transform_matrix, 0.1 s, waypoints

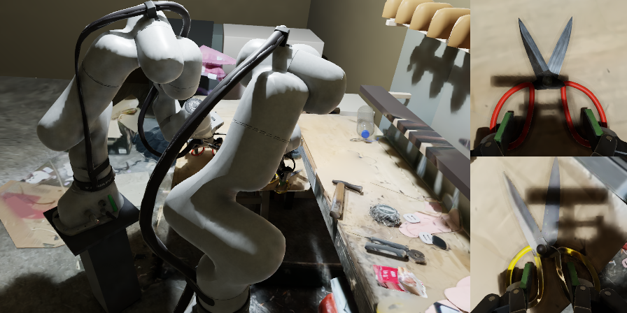R 535 -16 13, 24 -1 -97, -5 -100 0, 39. L 478 317 5, 39 33 -86, 65 -76 1, 79. Camera -321 -675 840, 58 60 -56, 72 -70 0
right matrix: 0.971 -0.046 0.236 0.535 -0.044 -0.999 -0.014 -0.016 0.237 0.003 -0.972 0.013; gripper: 0.039
left matrix: 0.651 0.653 0.386 0.478 0.567 -0.757 0.325 0.317 0.505 0.007 -0.863 0.005; gripper: 0.079

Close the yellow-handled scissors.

right matrix: 0.970 -0.041 0.238 0.536 -0.040 -0.999 -0.009 -0.016 0.238 -0.001 -0.971 0.011
left matrix: 0.653 0.656 0.379 0.477 0.569 -0.755 0.327 0.318 0.500 0.002 -0.866 0.001
